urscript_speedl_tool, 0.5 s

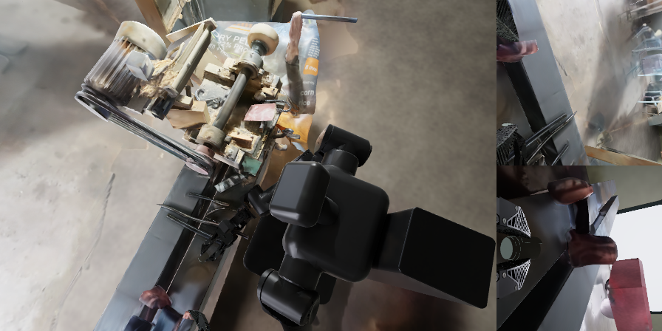R -188 1167 -38, -70 27 -66, -65 15 74, 26. L -228 898 -209, -56 60 57, 73 3 68, 95. Camera 1214, 0 95 31, 100 0 0

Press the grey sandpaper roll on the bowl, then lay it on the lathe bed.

speedl(in_tool([-0.025, -0.007, 0.039, -0.02, -0.20, -0.24]), a=5) # right
rq_move(254) # right
speedl(in_tool([0.000, 0.000, 0.000, 0.00, 0.00, 0.00]), a=5) # left
rq_move(0) # left
